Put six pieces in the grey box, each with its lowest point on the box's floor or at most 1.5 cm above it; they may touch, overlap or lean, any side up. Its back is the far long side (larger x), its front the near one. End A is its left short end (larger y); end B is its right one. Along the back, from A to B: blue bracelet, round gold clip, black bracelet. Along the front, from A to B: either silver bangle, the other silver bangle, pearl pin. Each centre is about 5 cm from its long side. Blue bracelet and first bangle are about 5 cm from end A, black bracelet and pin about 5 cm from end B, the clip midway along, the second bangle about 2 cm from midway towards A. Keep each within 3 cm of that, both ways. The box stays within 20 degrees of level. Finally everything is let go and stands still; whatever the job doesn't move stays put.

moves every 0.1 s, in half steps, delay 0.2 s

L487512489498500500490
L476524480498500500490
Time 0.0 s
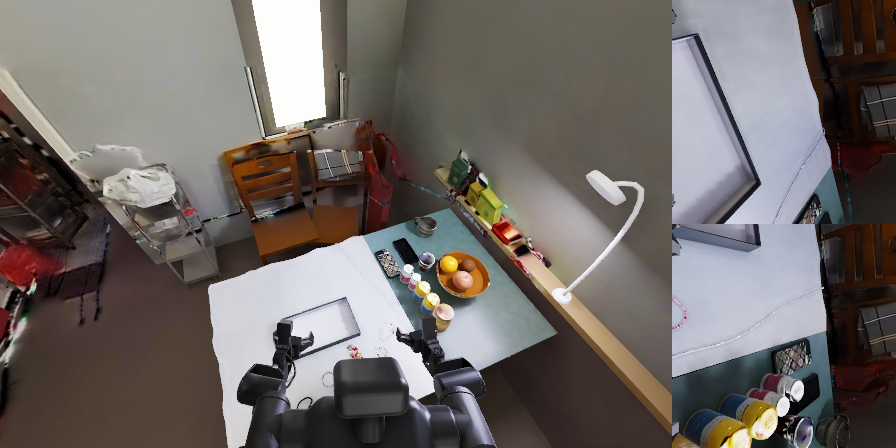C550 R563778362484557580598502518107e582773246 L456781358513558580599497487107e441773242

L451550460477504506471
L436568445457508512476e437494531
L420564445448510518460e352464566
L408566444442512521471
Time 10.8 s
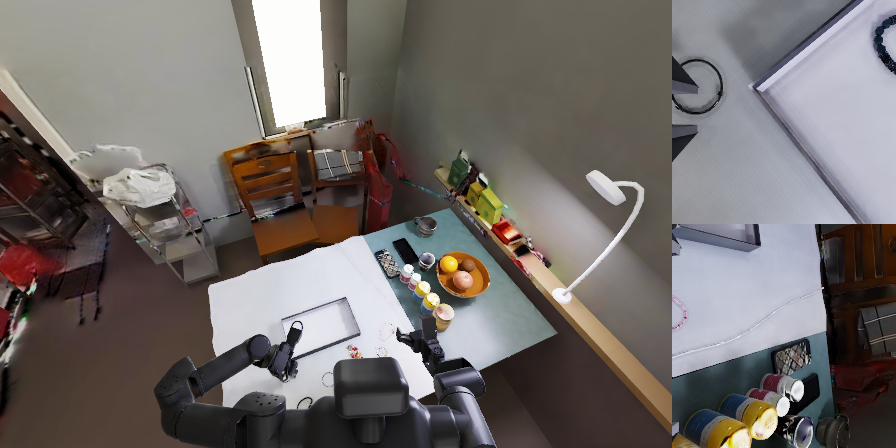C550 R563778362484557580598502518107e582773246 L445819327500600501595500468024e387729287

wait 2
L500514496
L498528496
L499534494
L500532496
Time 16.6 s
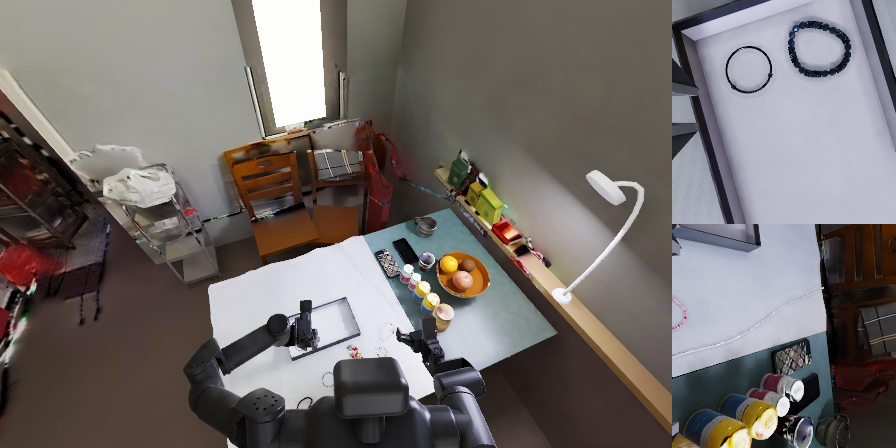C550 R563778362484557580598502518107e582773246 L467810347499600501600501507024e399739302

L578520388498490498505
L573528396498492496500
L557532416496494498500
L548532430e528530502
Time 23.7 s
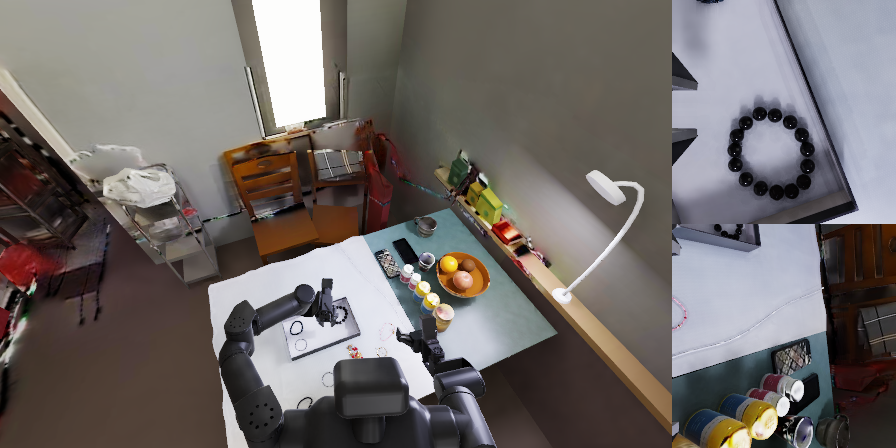C550 R563778362484557580598502518107e582773246 L482812372499600501600501495029e419730328

L489504361498528500500e446518445
L494512375498524498500
L491518387498522498500
L494526407498516500500
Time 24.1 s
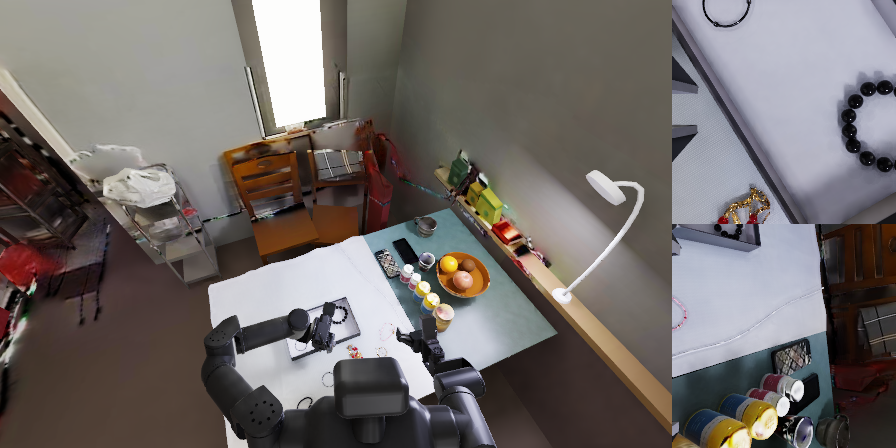C550 R563778362484557580598502518107e582773246 L480812345500600501597501476024e407732318

L494528425498508500500
L496524450
L497520464
L499510482
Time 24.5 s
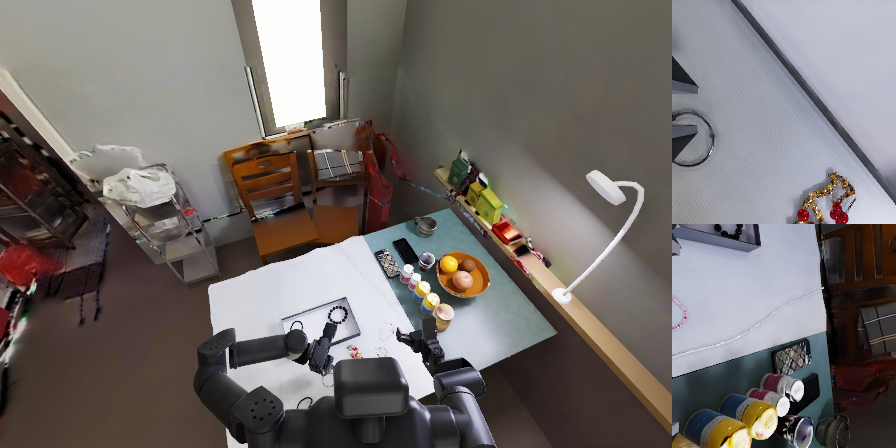C550 R563778362484557580598502518107e582773246 L478817329500600501595500468024e402734311

L501504490
hold
hold
L498514498
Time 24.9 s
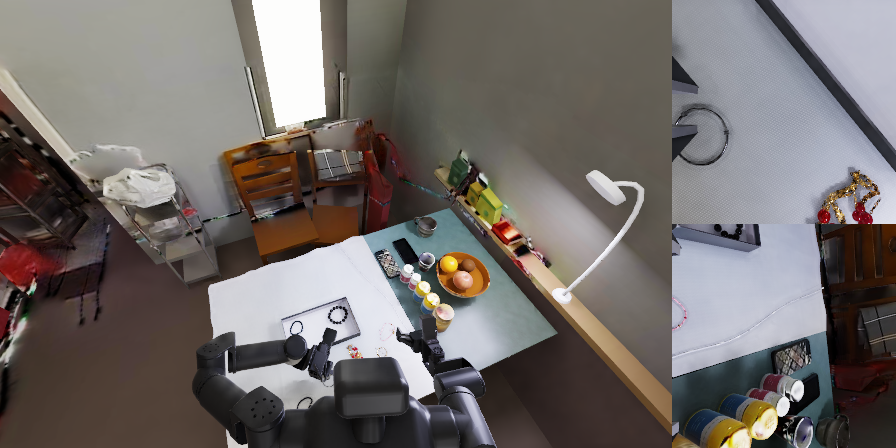C550 R563778362484557580598502518107e582773246 L478819326500600500595500467024e402736310

L498528498
L498534496
L498532496
L498524496
L498518498
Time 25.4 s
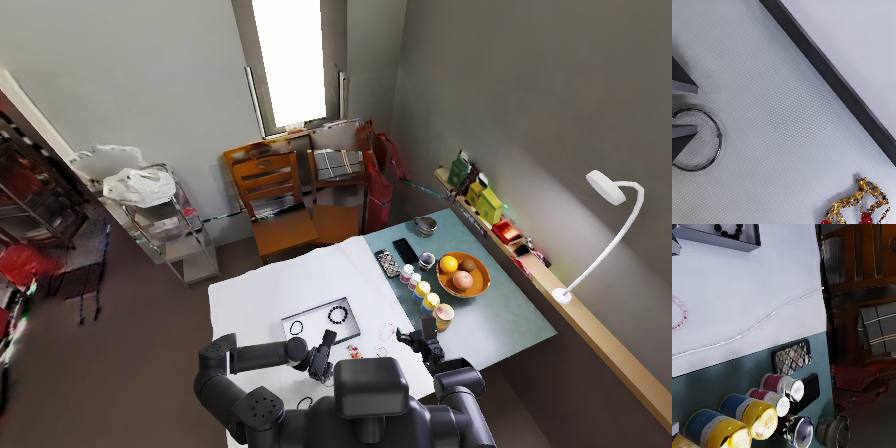C550 R563778362484557580598502518107e582773246 L478824326500600501595500467024e402737309

L500510498500500500476
L500504498500500500476
L502502498500500500487
hold
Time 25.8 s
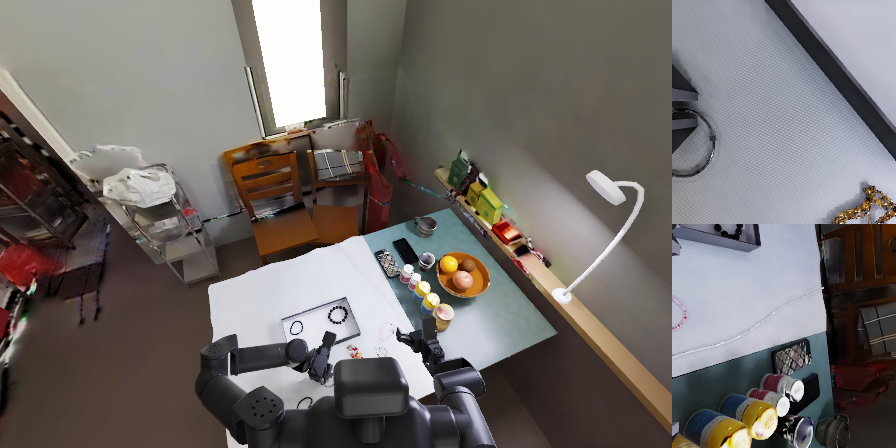C550 R563778362484557580598502518107e582773246 L478826326500600501595500467007e403738309

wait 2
L498486500
L498470500
L497444516
L496428530
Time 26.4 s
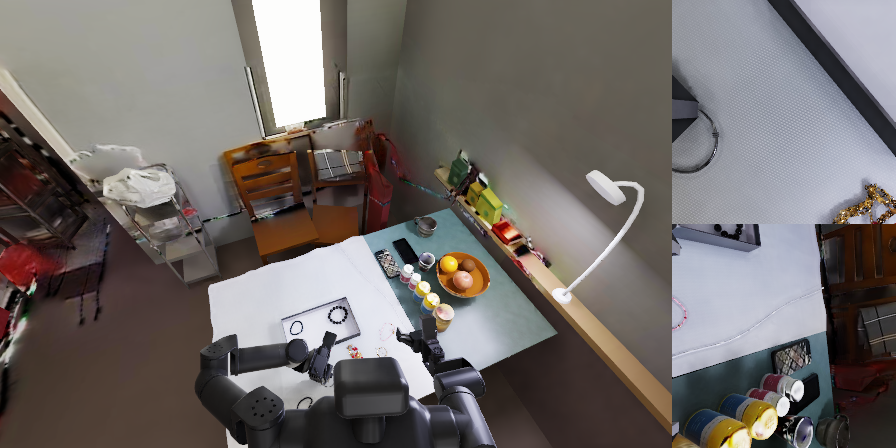C550 R563778362484557580598502518107e582773246 L478825325500600500595500468000e403737309

L493438542
L492456544
L494476530
L497490516
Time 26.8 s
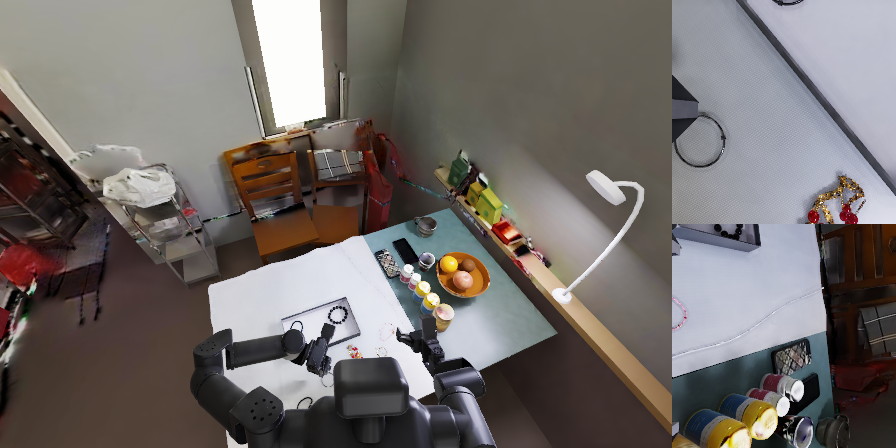C550 R563778362484557580598502518107e582773246 L477814329500600500594500467000e401733310

hold
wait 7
L503508488500500500514
L504518478500500500513
L505528466498500500520
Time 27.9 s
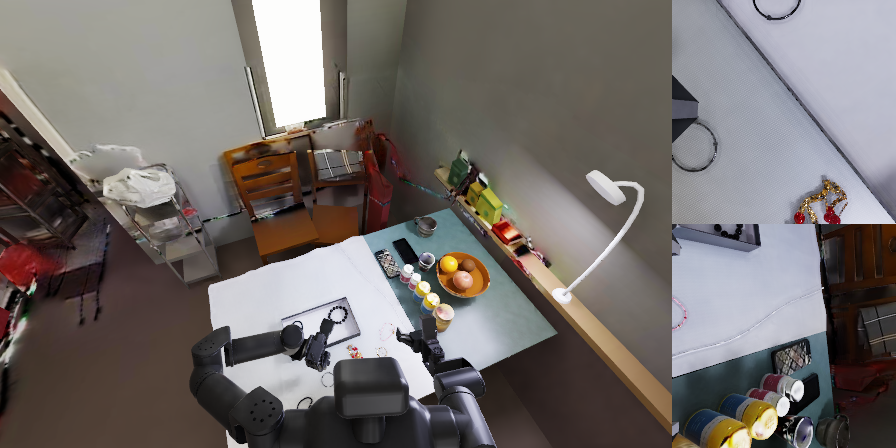C550 R563778362484557580598502518107e582773246 L476812332500600501595500468001e400731311

L505534462498500500512
L504528470498502500507
L504520476
L503510488
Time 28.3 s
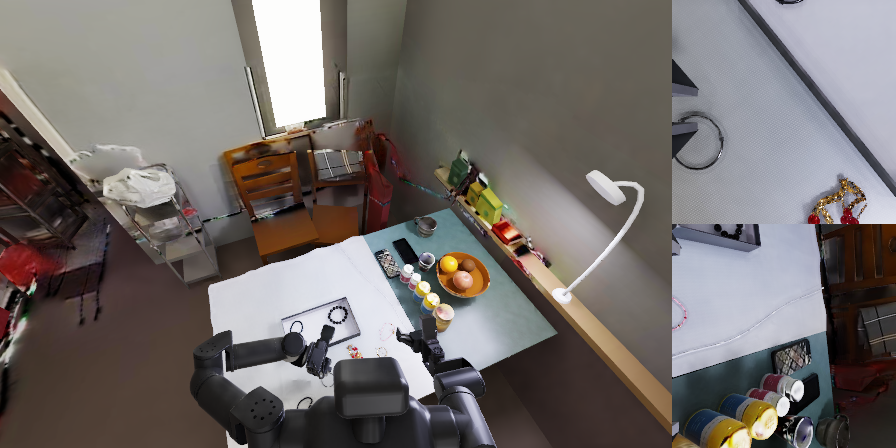C550 R563778362484557580598502518107e582773246 L477817328500600501595500468021e401734309

L503506492
L502502496
L502502496
L502502496
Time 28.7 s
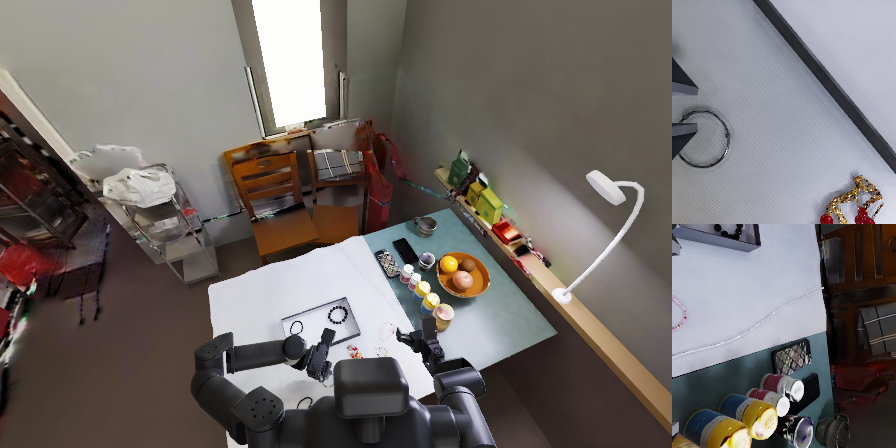C550 R563778362484557580598502518107e582773246 L477819326500600500594500467022e401735309

L500502496
L500502496
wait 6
L500514500
L502528500
L500534498
L500532498
L498524500
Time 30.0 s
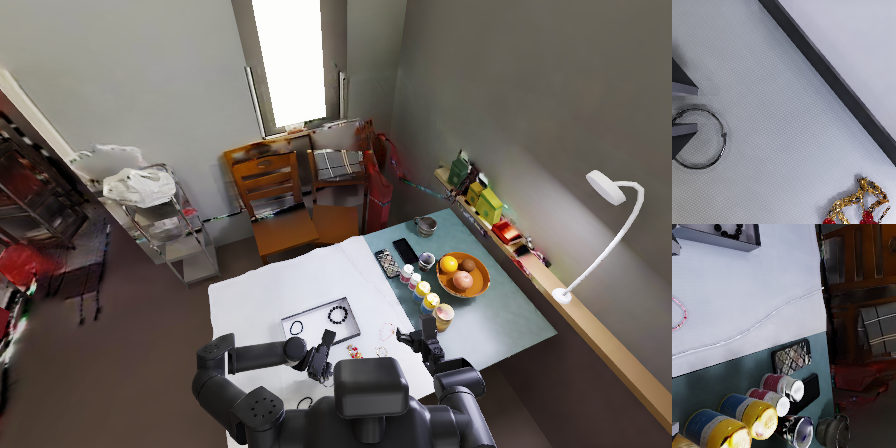C550 R563778362484557580598502518107e582773246 L477822325500600501594500467022e402736309

L500518500
L500508500
hold
hold
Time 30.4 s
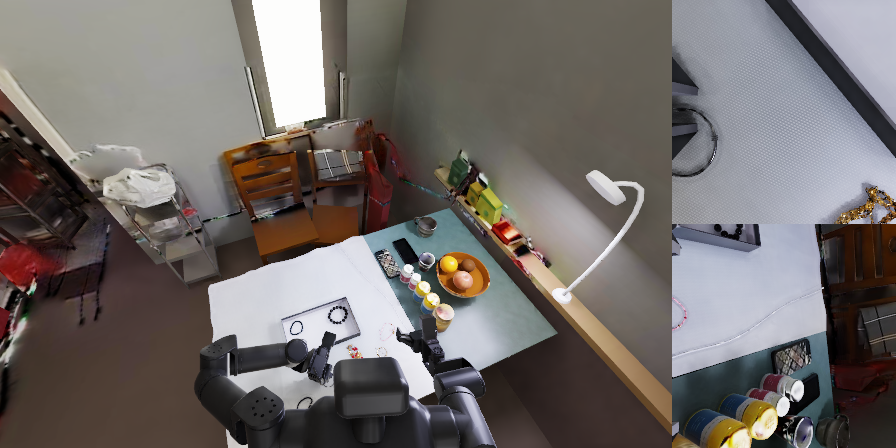C550 R563778362484557580598502518107e582773246 L477826325500600500594500467022e403738309

hold
L500502502
L500504502
hold
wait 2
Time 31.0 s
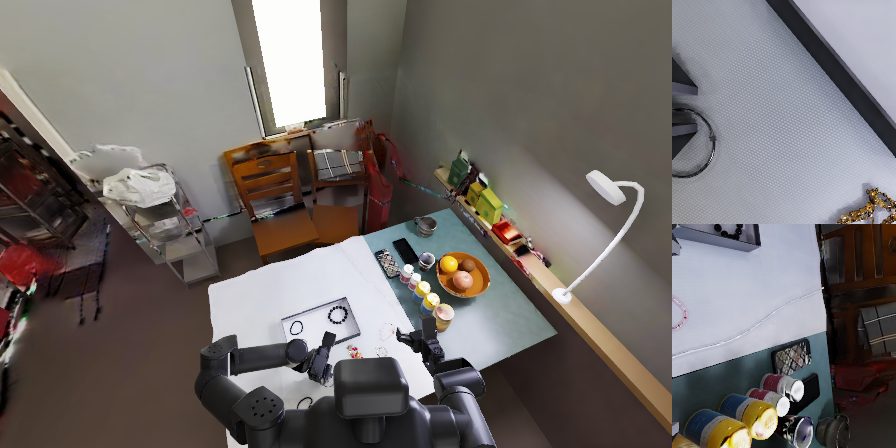C550 R563778362484557580598502518107e582773246 L477827325500600500594500467022e403738309

hold
L500502500
L500504500
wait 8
L500500500
L500496500
L498496500500498500478
L500496500500498500478
L500498500500500500488
L500498500500500500494
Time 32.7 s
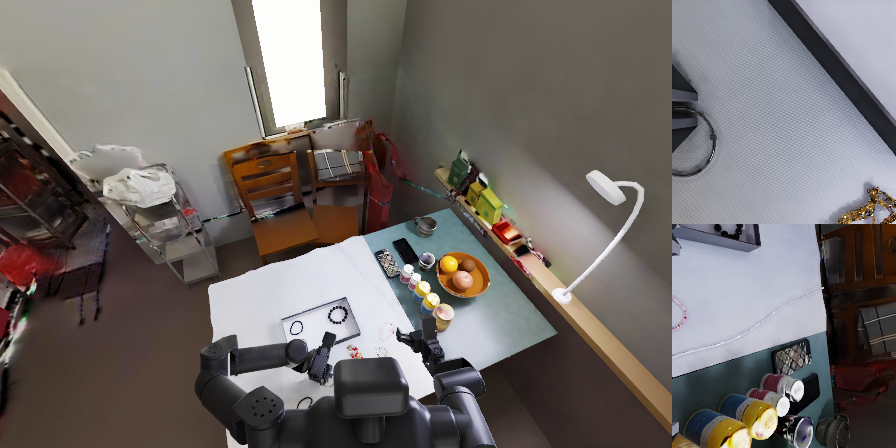C550 R563778362484557580598502518107e582773246 L477827325500600500595500467010e403738309

L500498500500500500494
L500498500500500500494
L500484502
L500468502
L499444518
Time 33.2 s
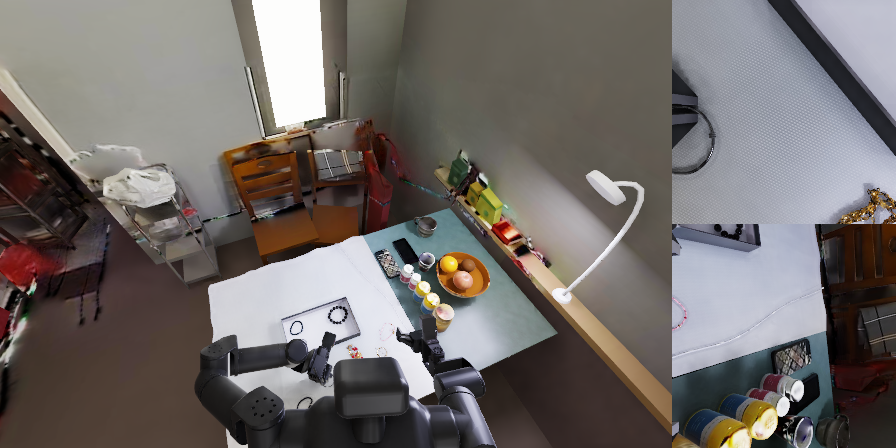C550 R563778362484557580598502518107e582773246 L477826325500600500595500467007e403738309

L496428530
L492438544
L490456545
L494478530
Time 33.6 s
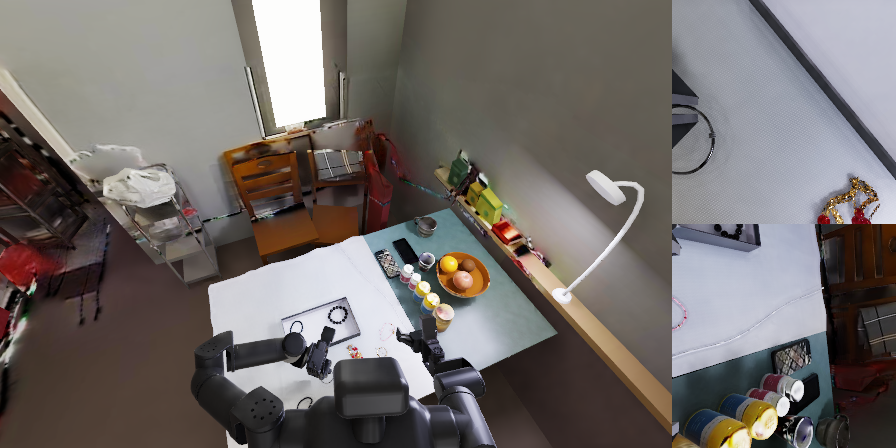C550 R563778362484557580598502518107e582773246 L477816328500600499594500467007e401734310

L497492514
hold
hold
L495492518
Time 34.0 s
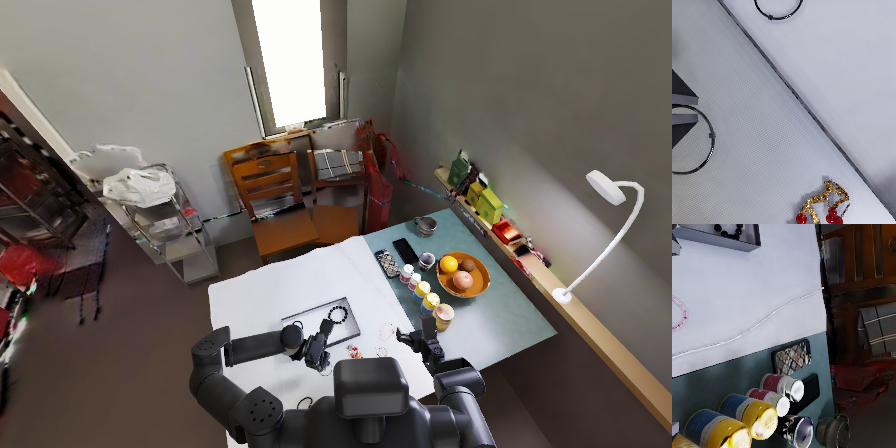C550 R563778362484557580598502518107e582773246 L476812332500600500595500467007e400731311

L491484533
L487476565
L483470583
L475476606
L474484616
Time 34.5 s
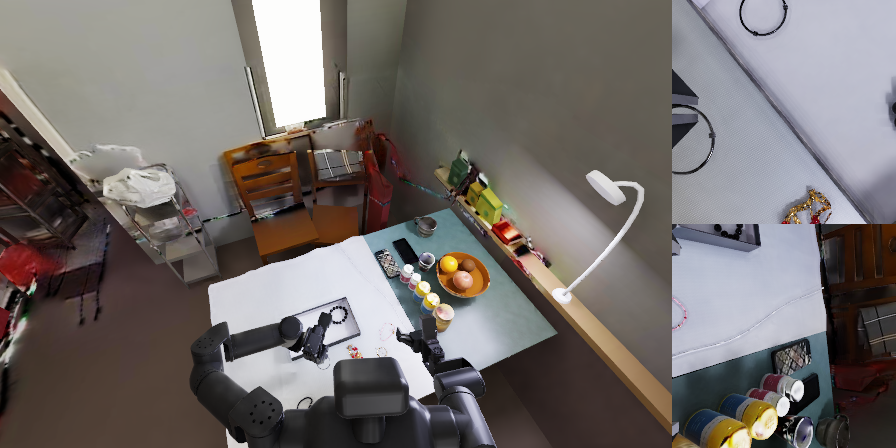C550 R563778362484557580598502518107e582773246 L473809339500600499594500467007e401729314

L475504602
L481520587
L485548555
L491564535
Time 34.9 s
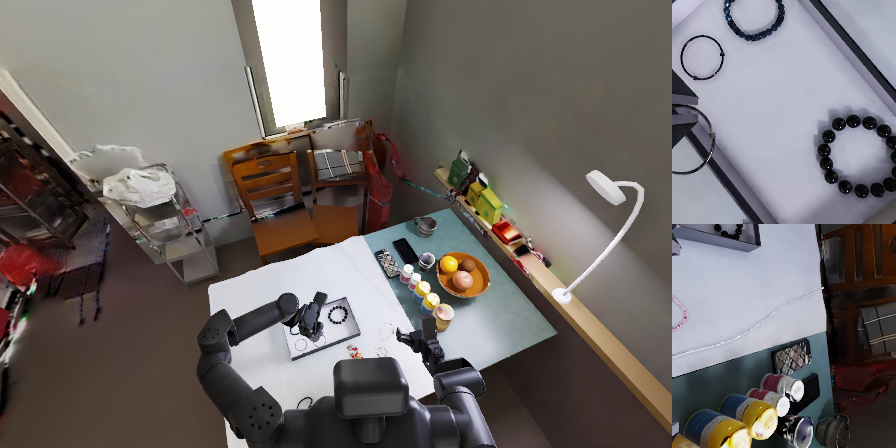C550 R563778362484557580598502518107e582773246 L469809359500600500594500467007e407726320

L497568512
L498562504
L500544500
L498530498
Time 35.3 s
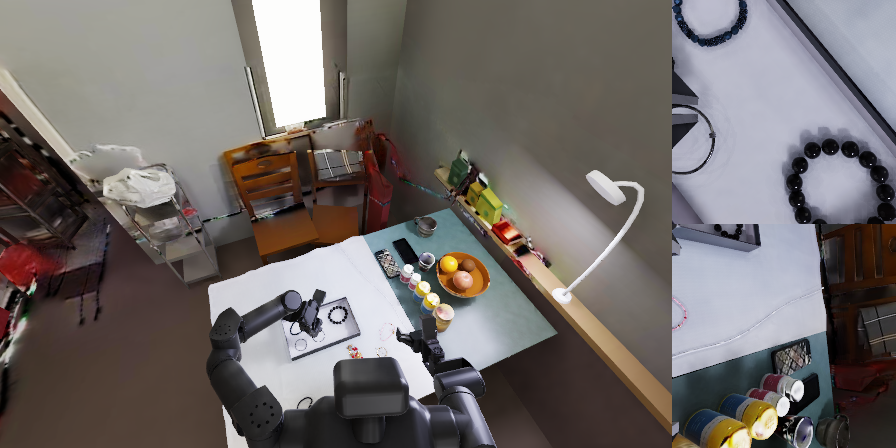C550 R563778362484557580598502518107e582773246 L467820366500600501594500467007e412729323

L500514498500500500514e504516496
L500506498500500500512e502512496
L504500500500500500509
hold
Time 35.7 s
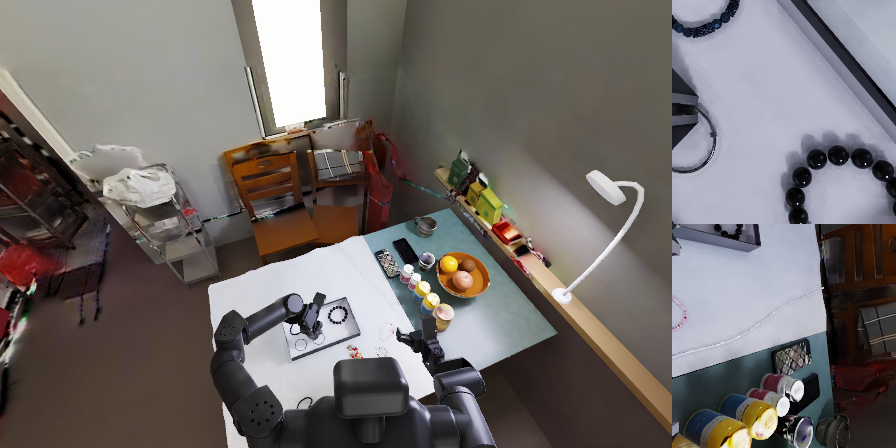C550 R563778362484557580598502518107e582773246 L467826366500600500594500467012e414732323

hold
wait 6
L500480500
L500458500
L510444501
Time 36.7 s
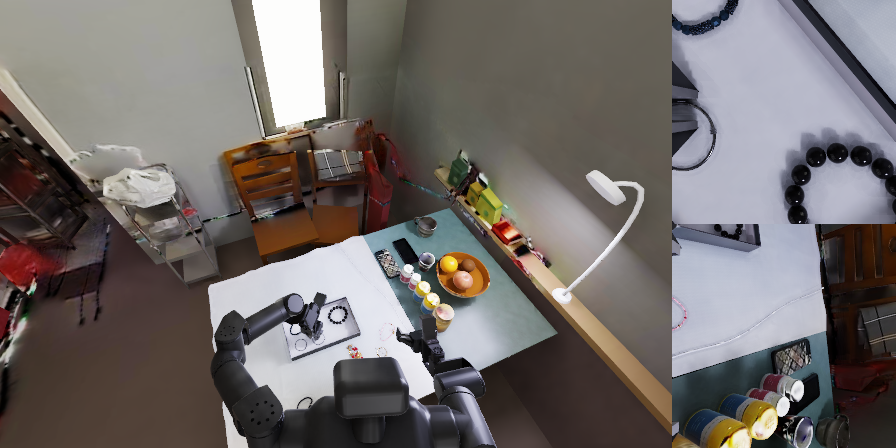C550 R563778362484557580598502518107e582773246 L467825366499600500594501467017e414732323

L520440500
L553456492500494498509
L577470486502486498509
L609486471500474498520
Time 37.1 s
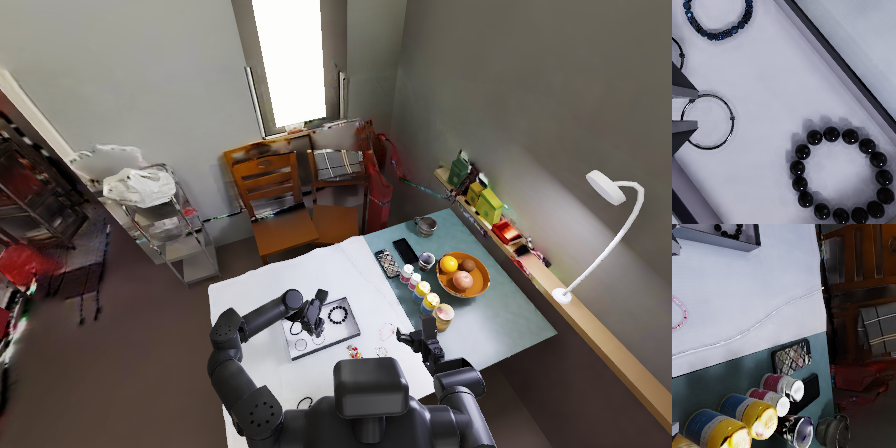C550 R563778362484557580598502518107e582773246 L470815365499600500595501468019e413730324

L627496464498462498516
L638502459498460498524
L636502459498460498517
L636506459498458498516
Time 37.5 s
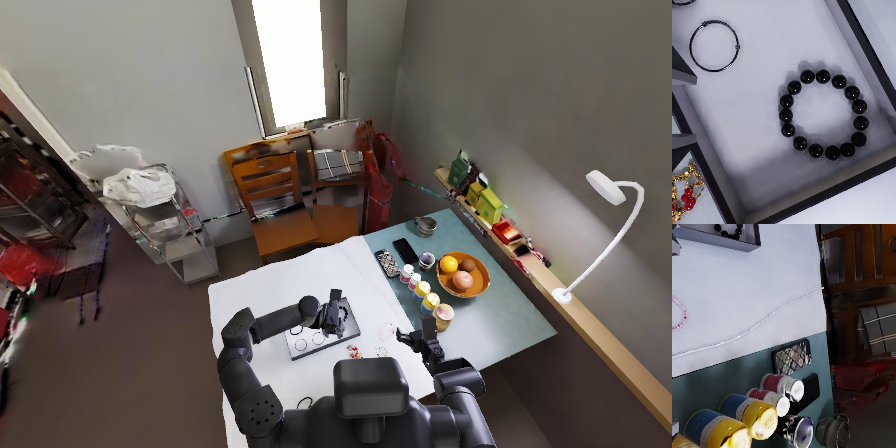C550 R563778362484557580598502518107e582773246 L492812361499600501600501491040e421735326

L636510461498458498509
L626520462498462498505e603530511
L613526467498466500500e602518508
L584530477500480502500
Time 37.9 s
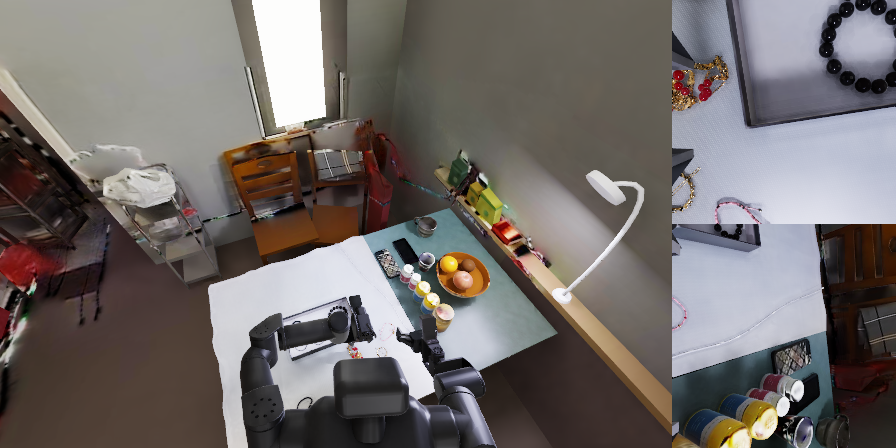C550 R563778362484557580598502518107e582773246 L516812355500600500598500519058e436745327

L570530480500490500500
L543526488
L531516489e535484511
L512510497e517480515
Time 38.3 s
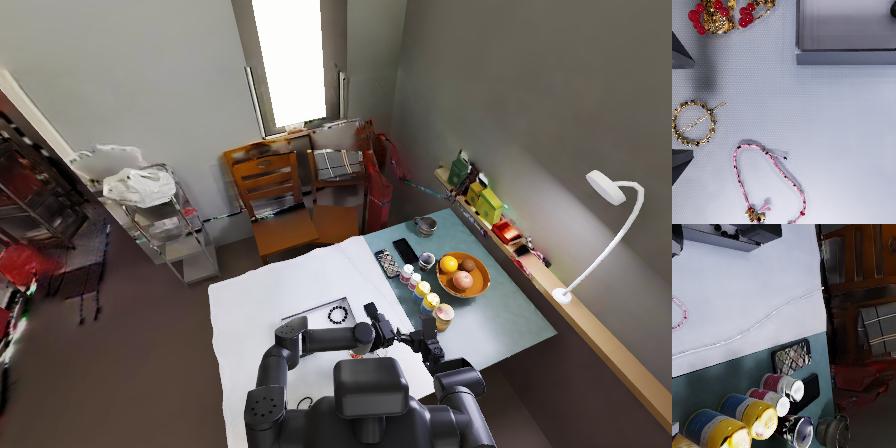C550 R563778362484557580598502518107e582773246 L536818350500600500593500535060e454748328

L502502504
L498502502
hold
hold
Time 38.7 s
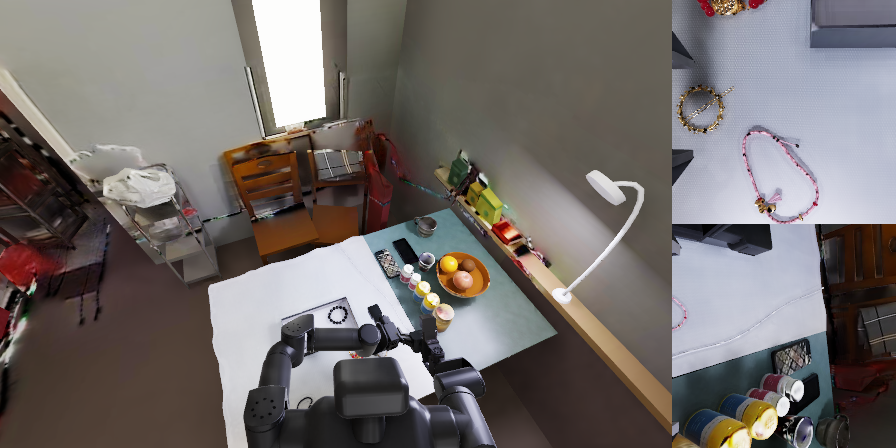C550 R563778362484557580598502518107e582773246 L539819349500600499593500536060e458746329

L498514500
L498528500
L498536498
L498522496
L498508498e504492504
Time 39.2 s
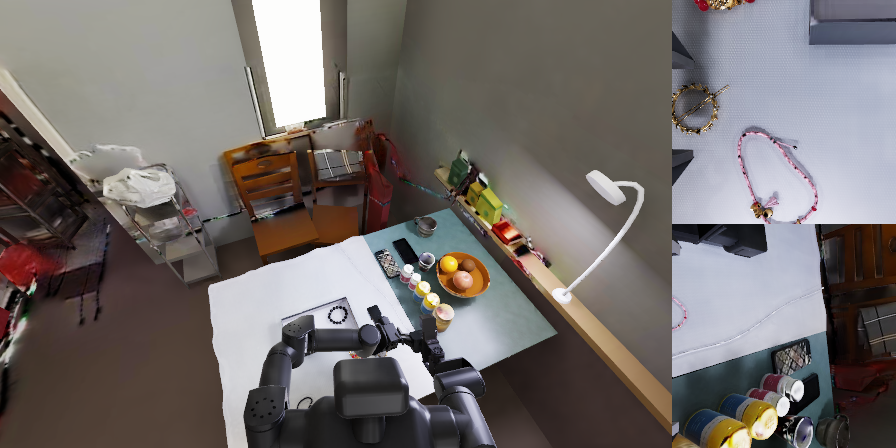C550 R563778362484557580598502518107e582773246 L539822350500600500593500536060e459747329

Le503490506
hold
hold
hold
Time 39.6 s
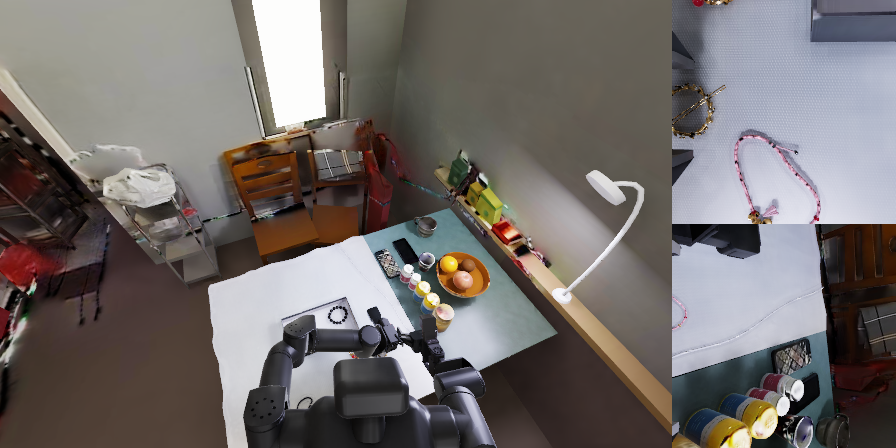C550 R563778362484557581598502518107e582773247 L539824349500600499593500536060e459747329

R516498503
R530496506
R543494510 L502510498
R543494510 L502518498
R533496509e538492507 L500520496502500502500e510496503
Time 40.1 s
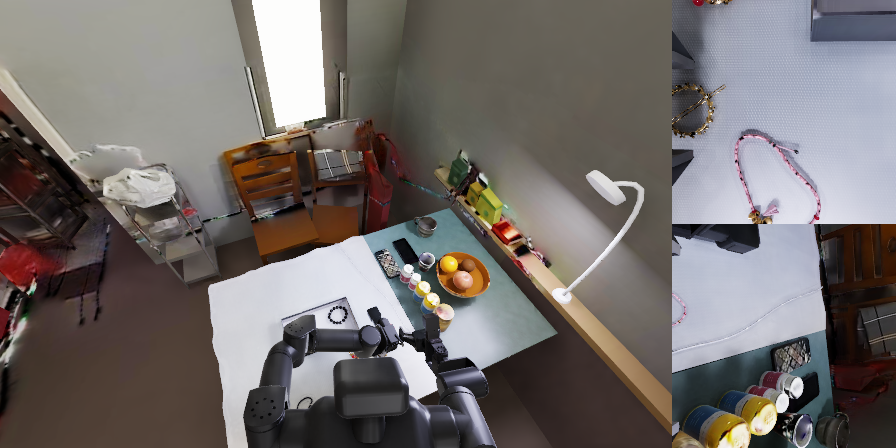C550 R565777362483557580598503519107e583773247 L539824349500600500593500536060e459747329

R522498506e538490503 L498516496e508492505
R518500503 L498508500
R508500501 L498504504
hold
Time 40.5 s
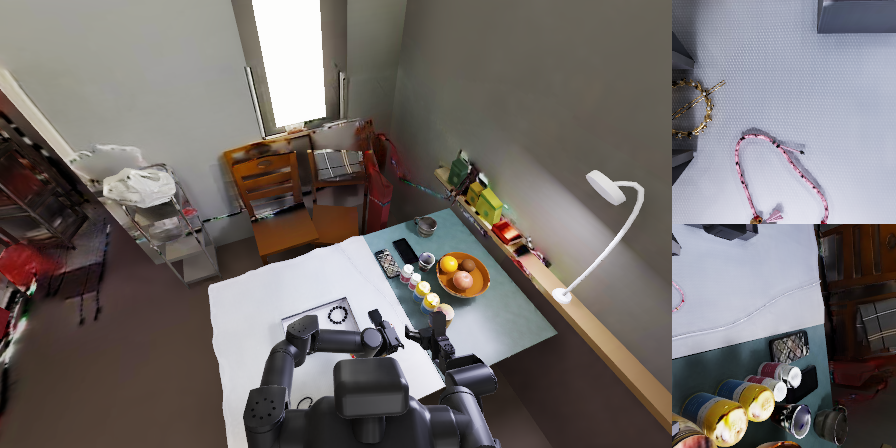C550 R571776363483557580598503519107e589772248 L540828348500600500593500536060e461746329

hold
hold
hold
L500500500500500500460
L500500500500500500460
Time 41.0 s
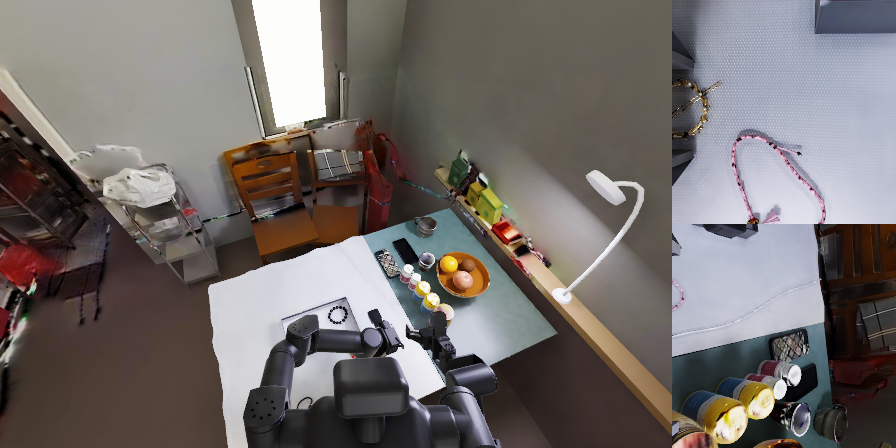C550 R571776363483557581598503519107e589771248 L539828349500600501593500536060e461746329

L500500500500500500460
L498498500500500500460
L498496500500500500460
L498498500500500500460
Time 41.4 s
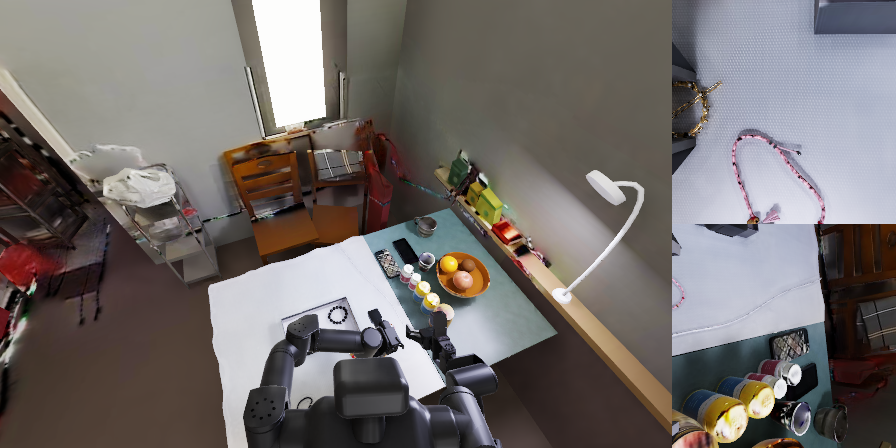C550 R571776363483557581598502518107e589771248 L539827349500600501593500536042e461746330

L498484502
L498468502
L489444509
L479430514
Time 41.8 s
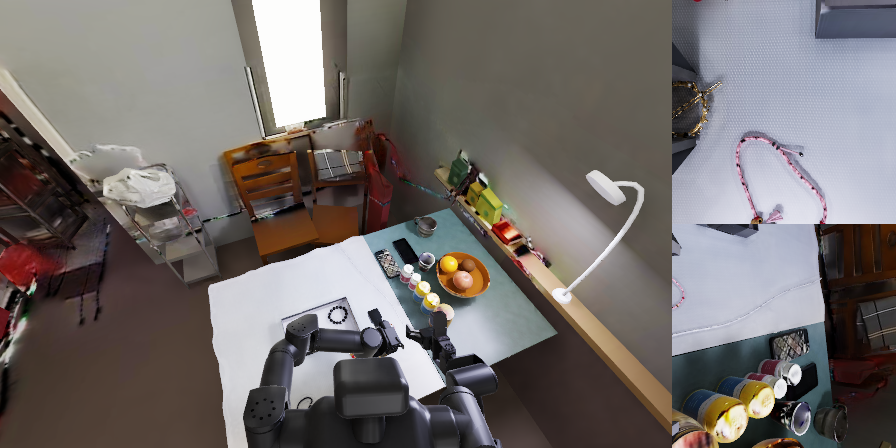C550 R571776363483557581598502518107e589771248 L539825348499600501594501535042e460745330

L470440520
L470456520
L479478512e481470514
L494490505e495478512
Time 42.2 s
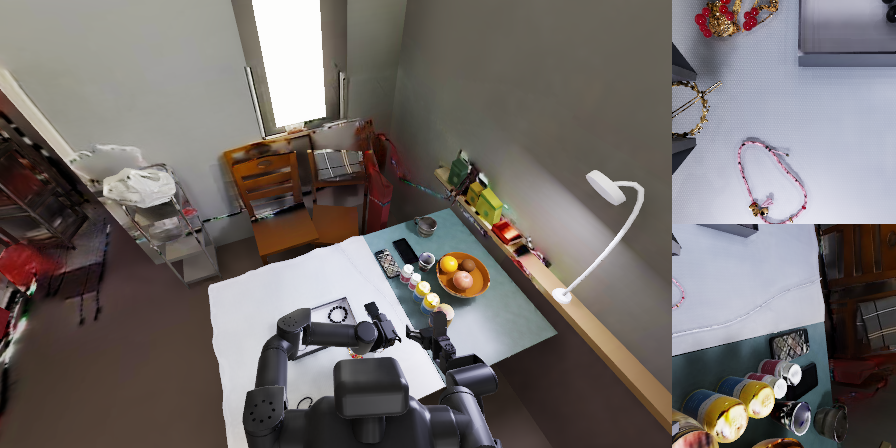C550 R571776363483557581598502518107e589771248 L535814351499600501593500535042e454741333

L498498502
hold
hold
hold
